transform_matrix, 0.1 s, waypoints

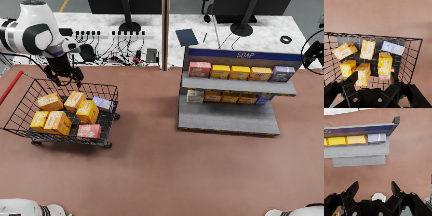R 514 -576 499, -8 0 -100, -10 -100 1, 89. L 523 440 352, -14 4 -99, -4 -100 -3, 89. Camera -6 10 1011, 54 1 -84, 2 -100 0
right matrix: 0.992 -0.096 -0.075 0.514 -0.097 -0.995 -0.002 -0.576 -0.075 0.009 -0.997 0.499; gripper: 0.089
left matrix: 0.989 -0.038 -0.144 0.523 -0.033 -0.999 0.038 0.440 -0.146 -0.033 -0.989 0.352; gripper: 0.089

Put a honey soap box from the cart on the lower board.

left matrix: 0.986 -0.067 -0.155 0.520 -0.065 -0.998 0.017 0.413 -0.156 -0.006 -0.988 0.312
